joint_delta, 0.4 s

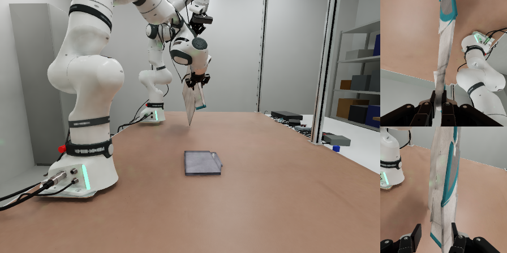R joints 64 13 -3 -113 87 155 -120, 325 134 299, -2 82 -57, 96 17 22, 50. L joints -78 3 30 -68 19 37 31, 294 323 609, -23 55 -80, -92 -40 -1, 12. Camera 331 -1159 340, -4 98 -21, 100 4 0

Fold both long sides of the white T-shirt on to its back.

R505546500547488517521459 L500500500500500500500488
